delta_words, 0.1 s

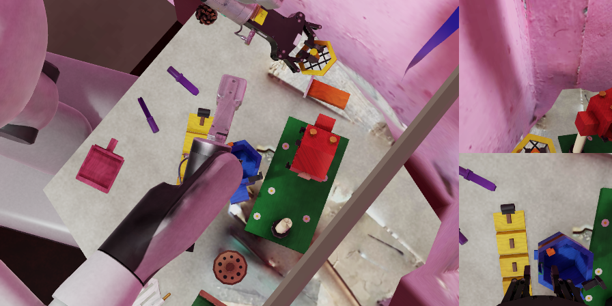R -19 1268 216, 7 97 23, 96 0 -27, 29. L 144 1171 384, 82 41 -40, -45 2 -89, 13. Camera 1343, 0 98 18, 100 0 0

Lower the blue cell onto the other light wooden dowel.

R right 1 down 8 away 1 tipaway 0 open 1 L right 0 close 13
